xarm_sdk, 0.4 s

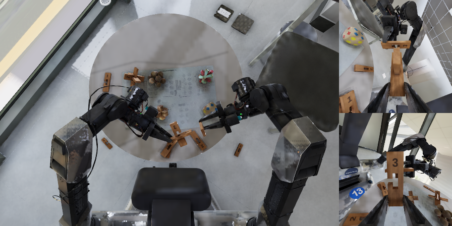R 352 -109 578, -30 89 -35, 85 41 33, 25. L 302 14 588, -48 -86 -16, -40 5 91, 25. Camera 302 0 1161, 15 2 -99, 0 -100 -2
right.set_servo_cartesian([351.9, -109.2, 578.1, 137.0, -61.2, 155.3])
right.set_gripper_position(221)
left.set_servo_cartesian([302.5, 13.7, 587.7, 100.2, -21.9, -32.8])
left.set_gripper_position(223)

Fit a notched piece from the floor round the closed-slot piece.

right.set_servo_cartesian([347.4, -94.6, 576.3, 135.5, -60.9, 157.7])
right.set_gripper_position(4)
left.set_servo_cartesian([302.7, 13.8, 587.9, 100.3, -22.0, -32.9])
left.set_gripper_position(0)
